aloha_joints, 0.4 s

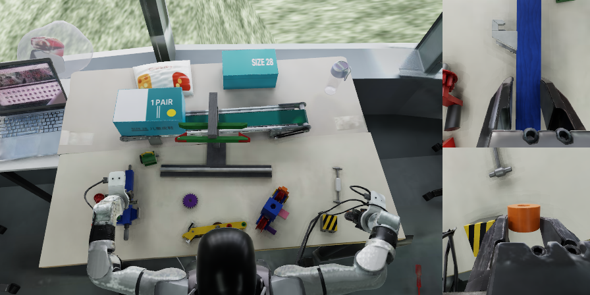R joints -34 -96 49 37 98 55 32, 202 -398 51, 32 14 -94, -36 -90 -26, 31. L joints -38 81 -23 17 -80 59 1, 314 332 44, 49 3 -87, 6 -100 0, 24. Camera -30 8 1063, 45 0 -90, -3 -100 -2
[-0.664, 1.420, -0.394, 0.303, -1.399, 1.034, 0.015, 0.29, -0.592, -1.683, 0.860, 0.637, 1.715, 0.957, 0.550, 0.38]

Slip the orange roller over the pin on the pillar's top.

[-0.642, 1.480, -0.349, 0.262, -1.446, 1.033, 0.015, 0.00, -0.584, -1.851, 0.820, 0.413, 1.814, 0.908, 0.449, 0.00]
